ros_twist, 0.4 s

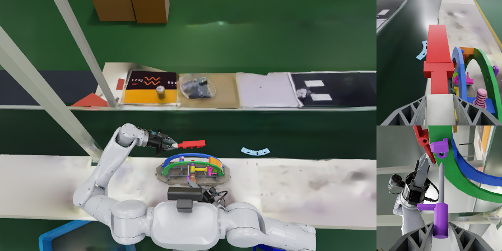R 223 1 243, 71 70 9, 0 12 -99, 13. L 399 80 282, 6 -87 -48, -100 -8 3, 26. Camera -124 -32 1317, 53 4 -85, 3 -100 -2

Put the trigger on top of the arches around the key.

right_twist: {linear: {x: 0.000, y: 0.000, z: 0.000}, angular: {x: 0.00, y: 0.00, z: 0.00}}
right_gripper: {position: 0.000}
left_twist: {linear: {x: -0.027, y: -0.027, z: 0.029}, angular: {x: 0.12, y: 0.00, z: -0.09}}
left_gripper: {position: 0.000}
